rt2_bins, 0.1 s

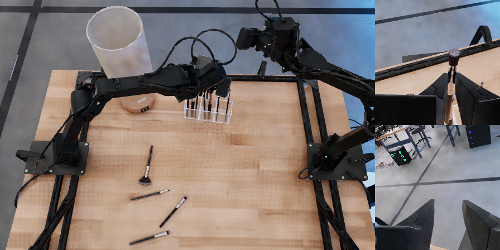R 359 -158 301, 83 46 -32, 33 -86 -38, 25. L 234 -33 218, 69 -35 -63, -38 -92 10, 6. Camera -326 35 1025, 42 0 -91, 2 -100 1

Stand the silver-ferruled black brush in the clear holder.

0 128 128 128 128 128 128 174 127 128 127 128 128 128 255
